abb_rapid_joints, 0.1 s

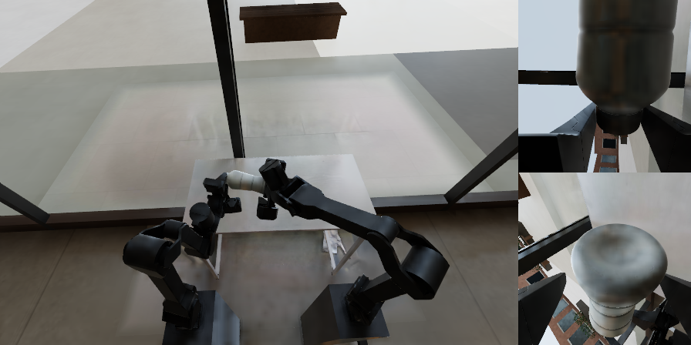R joints 42 87 61 -14 13 130, 348 13 227, 70 33 -63, -71 21 -68, 86. L joints -16 99 19 85 -1 91, 387 144 223, 96 -26 9, 9 -2 -100, 34. Camera -95 23 845, 63 0 -78, -4 -100 -3
T_ROB_R: MoveAbsJ [41.8,87.4,60.9,-13.9,12.9,130.4], vmax, fine, tool0;
T_ROB_R: g_MoveTo 86.0;
T_ROB_L: MoveAbsJ [-16.0,99.0,18.7,85.5,-0.9,90.6], vmax, fine, tool0;
T_ROB_L: g_MoveTo 34.3;

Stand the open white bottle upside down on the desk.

T_ROB_R: MoveAbsJ [41.5,88.4,61.5,-13.4,12.7,130.1], vmax, fine, tool0;
T_ROB_L: g_MoveTo 23.9;
